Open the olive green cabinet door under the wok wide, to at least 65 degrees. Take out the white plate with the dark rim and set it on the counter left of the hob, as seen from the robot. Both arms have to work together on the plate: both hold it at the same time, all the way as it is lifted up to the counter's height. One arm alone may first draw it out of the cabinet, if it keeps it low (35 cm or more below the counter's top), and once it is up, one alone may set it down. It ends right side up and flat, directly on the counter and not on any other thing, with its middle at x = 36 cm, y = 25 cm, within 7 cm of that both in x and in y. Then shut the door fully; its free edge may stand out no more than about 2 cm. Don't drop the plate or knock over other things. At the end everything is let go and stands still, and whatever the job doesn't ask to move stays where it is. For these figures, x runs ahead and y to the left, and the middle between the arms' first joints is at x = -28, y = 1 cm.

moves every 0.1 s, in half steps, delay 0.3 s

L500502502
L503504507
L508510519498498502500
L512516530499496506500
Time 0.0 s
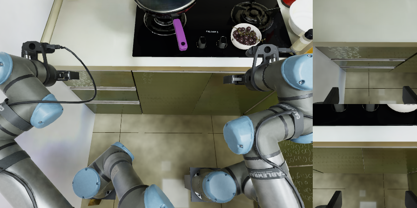C568 R575652335500589545600500499088 L410651340501588548600499500088

L520522541500494508500
L528526550503494507500
L539528558505492507500
L551528566507490507500
L568528571512490508500
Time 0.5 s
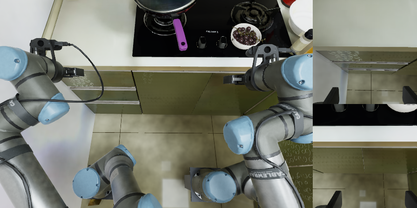C568 R575652335500589545600500499088 L413654347496588548600503503088

L587528573516488507500
L605528570521488504500
L622526565524486500500
L638524553530488496500
L654520538533488492500
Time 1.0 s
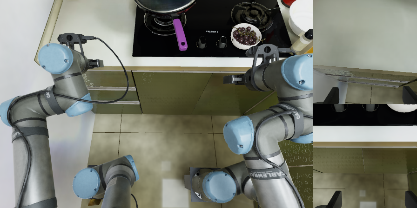C568 R575652335500589545600500499088 L427659361487583555599508511088

L665516522534490486500
L669514503535490479500
L672512484536490475500
L668512464535492471500
L661510447535494467500
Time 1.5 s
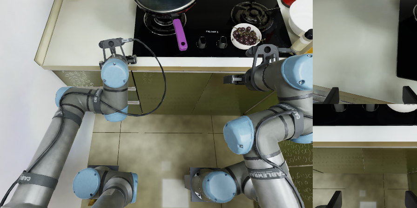C568 R575652335500589545600500499088 L460664371486568572598497522088

L646508434530496466500
L632508424528496464500
L614506422524498465500
L597506423520500466500
L576504429516500468500
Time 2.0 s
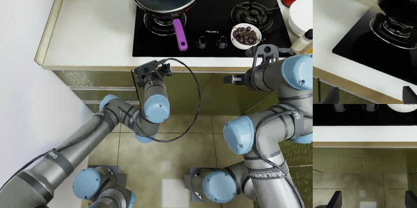C568 R575652335500589545600500499088 L499666359497547588591465522088

L560504438511500473500
L540504452509500482500
L525504471504502489500
L510502488
L504502497
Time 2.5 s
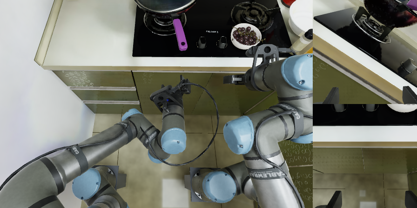C568 R575652335500589545600500499088 L515667345505536593581444517088

hold
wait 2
L505502503502498498500
L513510516504494487500
L527520534505490475500
L538536552507486462500
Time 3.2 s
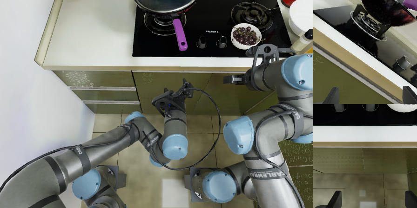C568 R575652335500589545600500499088 L517667342507534594579441516088

L544550563509482451500
L545566565512480443500
L540580564513480439500
L533592559513482439500
L524596550513484441500
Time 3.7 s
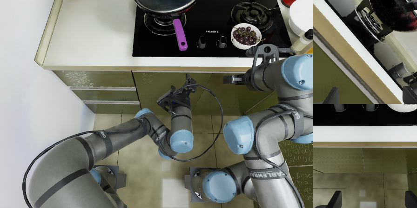C568 R575652335500589545600500499088 L525674352506528596559422519088

L516596540512486445500
L507588529509488451500
L502572520507490462500
L498546513506494477500
L499520506502498489500
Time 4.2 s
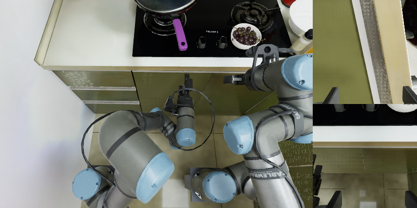C568 R575652335500589545600500499088 L531694363503515599515402515088

L498504502
hold
hold
hold
hold
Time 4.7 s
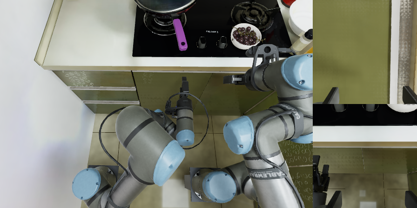C568 R575652335500589545600500499088 L531702365502513599500401513088

L500494512
L500490522
L500490524
L500496524
L501502528
L502504532
L502506530
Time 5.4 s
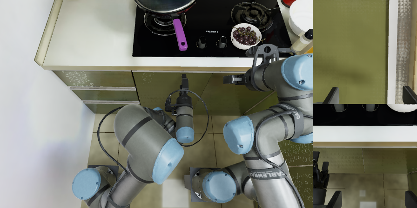C568 R575652335500589545600500499088 L531701368502513599500401513088

L502506524
L500506522
L501506516
L501506514
L501508508
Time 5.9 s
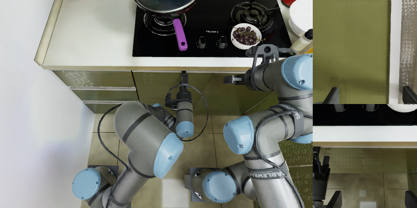C568 R575652335500589545600500499088 L531701374502512599500401512088

L501508504
L500510500
L500510500
L500510492488502500500
L501508482476504500500
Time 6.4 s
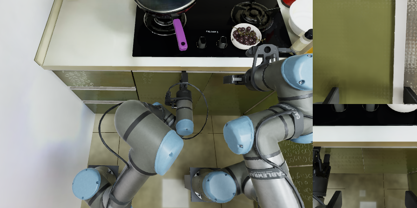C568 R575652335500589545600500499088 L531702376502512599500401512088

L499506472466506502500
L498506468464506503500
L500504478476504502500
L498504478478506502500
L498502476480508502500
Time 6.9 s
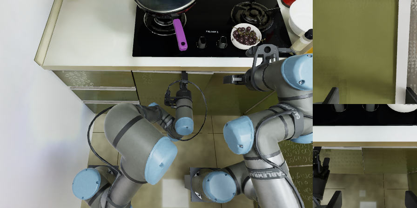C568 R575652335500589545600500499088 L531703372505529595502404529088

L498502466474510503500
L496502466480510502500
L496502468484512503500
L494502467488512502500
L494500467488512502500
